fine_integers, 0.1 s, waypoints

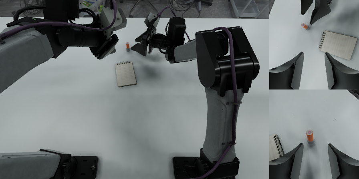R 515 2 48, 33 94 -12, 94 -34 -4, 50. L 401 89 168, 51 -61 -60, -86 -43 -28, 42. Camera 56 -1 555, 40 1 -92, 1 -100 -1
51486,218,4787,-15710,-10683,-13521,4991,40137,8886,16797,21365,-15239,12668,4208

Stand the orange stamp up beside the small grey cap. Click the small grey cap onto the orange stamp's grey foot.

50265,-723,7963,-15280,-11092,-13522,4992,40134,8884,16887,21376,-15276,12584,4210
